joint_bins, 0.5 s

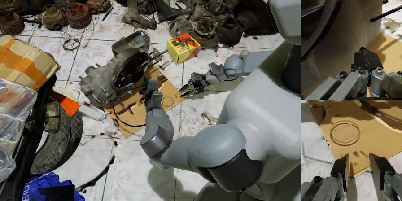R joints -56 52 -8 59 17 14 -33, 433 -205 32, 48 63 -62, 82 -57 5, 30. L joints 29 -90 56 -27 -37 -28 -16, 603 -115 83, 81 -52 -27, -58 -77 -25, 0. Camera -45 481 1321, 37 -36 -86, -70 -71 0

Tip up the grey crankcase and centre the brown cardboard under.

122 126 126 131 125 135 131 76 128 128 128 128 128 128 128 0
